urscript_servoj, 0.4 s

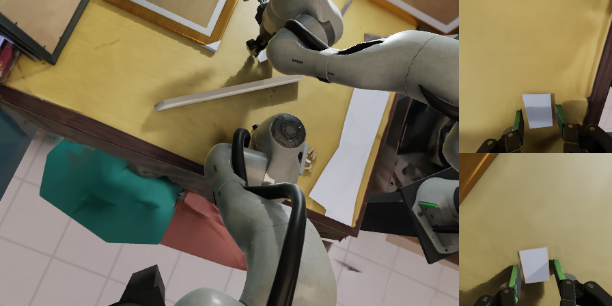R joints 49 47 -21 -90 21 133 11, 594 -119 16, -1 -1 -100, 16 -99 1, 48. L joints -84 30 28 -126 -27 149 85, 315 28 16, -1 0 -100, -87 49 1, 48. Camera 264 288 1014, 7 -21 -98, -34 -93 17
servoj([0.8567, 0.8267, -0.3718, -1.5762, 0.3700, 2.3250, 0.1991]) # right
rq_move(116) # right
servoj([-1.4652, 0.5155, 0.4814, -2.1961, -0.4780, 2.6081, 1.4852]) # left
rq_move(117) # left

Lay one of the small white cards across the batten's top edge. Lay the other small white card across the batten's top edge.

servoj([0.8500, 0.8386, -0.3644, -1.5729, 0.3759, 2.3381, 0.1920]) # right
rq_move(115) # right
servoj([-1.4576, 0.5280, 0.4693, -2.1941, -0.4903, 2.6218, 1.4929]) # left
rq_move(116) # left
